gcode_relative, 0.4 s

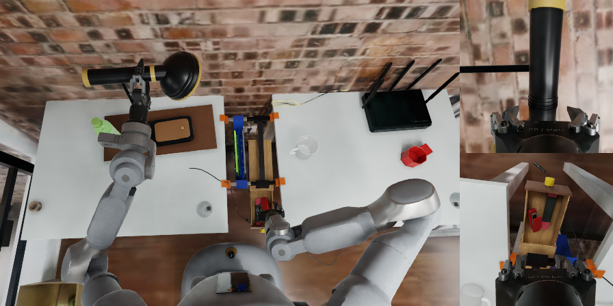R 310 -144 51, 50 2 -87, -9 100 -3, 50. L 657 233 450, 100 -5 -2, 1 -10 99, 84. Camera 168 5 1148, 31 -1 -95, -4 -100 0

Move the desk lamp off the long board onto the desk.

T1 G91 G1 X0.0 Y0.0 Z0.0 A0.0 B0.0 C0.0 S50.4
T2 G91 G1 X1.8 Y-0.5 Z-0.4 A0.1 B-0.3 C0.2 S31.9
